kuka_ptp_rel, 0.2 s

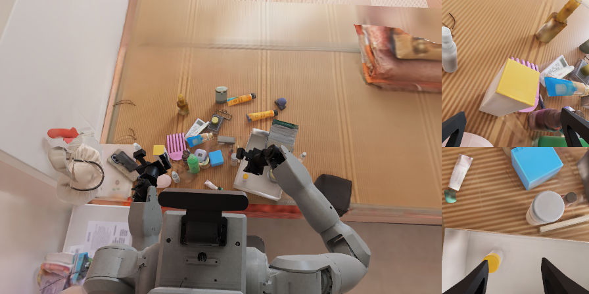R joints -10 -43 31 110 12 -42 67, 457 -132 112, 7 48 -87, 98 -18 -2, 50. L joints -25 0 5 -130 42 46 -29, 444 257 170, 80 3 -61, 32 -87 38, 89. Camera 21 -38 1378, 38 2 -93, 5 -100 0

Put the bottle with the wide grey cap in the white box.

R: PTP_REL {A1 -2.47, A2 0.86, A3 1.94, A4 -0.51, A5 1.87, A6 -3.51, A7 0.51}
R: GRIP(51.2)
